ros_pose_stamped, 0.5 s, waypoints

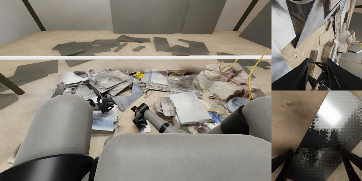R 404 14 16, 15 2 -99, 65 -75 8, 90. L 489 241 124, 50 -70 -51, 31 -40 86, 35. Base. Camera 63 59 738, 69 0 -72, 1 -100 0
right_pose: {position: {x: 0.4044, y: 0.0144, z: 0.0165}, orientation: {x: 0.933, y: 0.351, z: 0.071, w: 0.018}}
right_gripper: {position: 0.0900}
left_pose: {position: {x: 0.4893, y: 0.2413, z: 0.1243}, orientation: {x: 0.823, y: 0.274, z: 0.148, w: 0.475}}
left_gripper: {position: 0.0347}
base: {forward: 0.0000, left: 0.0000, turn_left: 0.000}

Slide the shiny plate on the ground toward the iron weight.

right_pose: {position: {x: 0.4087, y: 0.0022, z: 0.0155}, orientation: {x: 0.939, y: 0.336, z: 0.067, w: 0.019}}
right_gripper: {position: 0.0892}
left_pose: {position: {x: 0.4893, y: 0.2414, z: 0.1244}, orientation: {x: 0.823, y: 0.274, z: 0.148, w: 0.475}}
left_gripper: {position: 0.0350}
base: {forward: 0.0002, left: -0.0002, turn_left: 0.000}
